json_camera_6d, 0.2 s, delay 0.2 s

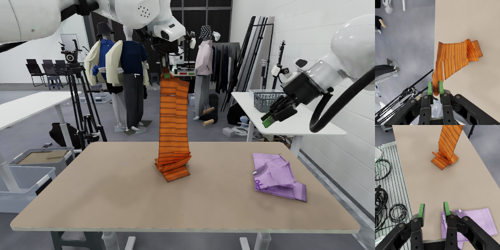R 262 -14 612, -62 64 46, 27 -37 89, 37. L -83 -206 732, 4 59 81, 9 80 -59, 12. Camera 563, -1 -92 -40
{"right": {"position": [0.262, -0.014, 0.612], "rotation": [-0.733, -0.678, -0.057, 0.273, -0.370, 0.888], "gripper": 0.037}, "left": {"position": [-0.083, -0.206, 0.732], "rotation": [0.995, -0.096, 0.025, 0.092, 0.802, -0.590], "gripper": 0.012}}

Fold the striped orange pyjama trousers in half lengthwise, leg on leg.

{"right": {"position": [0.262, -0.014, 0.612], "rotation": [-0.734, -0.677, -0.057, 0.272, -0.369, 0.889], "gripper": 0.036}, "left": {"position": [-0.115, -0.286, 0.730], "rotation": [0.994, 0.098, -0.052, -0.111, 0.892, -0.437], "gripper": 0.000}}
